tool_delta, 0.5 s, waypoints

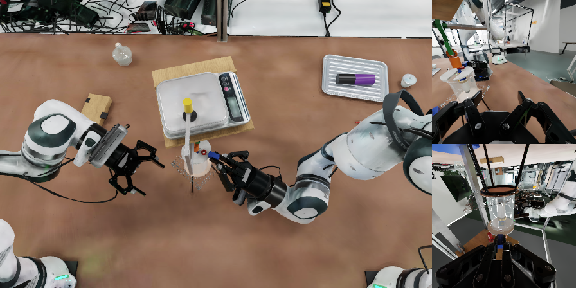R -8 794 323, -81 -46 36, -39 -3 -92, 14. L -177 820 262, 81 34 -47, -50 0 -87, 88. Camera 1023, -1 91 42, 100 1 0

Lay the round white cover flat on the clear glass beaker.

R503505498497499498486 L500500500500500500499
